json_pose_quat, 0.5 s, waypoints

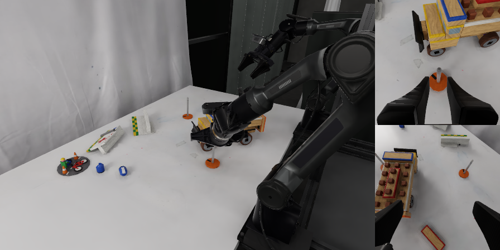R 276 -199 253, 47 54 -70, 77 -64 2, 100. L 226 157 112, 42 -56 -71, -79 -61 0, 26. Camera -47 715 497, 50 -73 -47, -83 -56 0
{"right": {"position": [0.276, -0.199, 0.253], "rotation": [0.156, -0.833, -0.396, -0.353], "gripper": 0.100}, "left": {"position": [0.226, 0.157, 0.112], "rotation": [0.169, 0.831, -0.408, 0.338], "gripper": 0.026}}

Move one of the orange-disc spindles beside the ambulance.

{"right": {"position": [0.276, -0.199, 0.252]}, "left": {"position": [0.230, 0.149, 0.090], "rotation": [0.092, 0.864, -0.398, 0.295]}}
